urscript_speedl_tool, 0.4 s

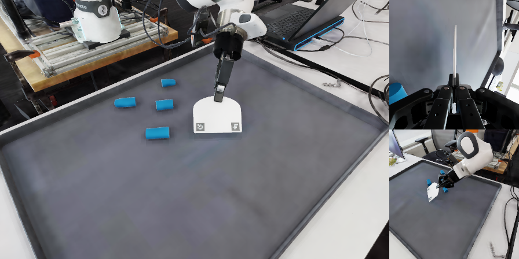R 62 396 500, -20 58 -79, 6 -80 -60, 3. Camera 478, 1 71 70, 100 -1 0

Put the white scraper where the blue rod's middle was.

speedl(in_tool([0.010, -0.012, 0.041, -0.03, -0.04, 0.04]), a=5)
rq_move(255)
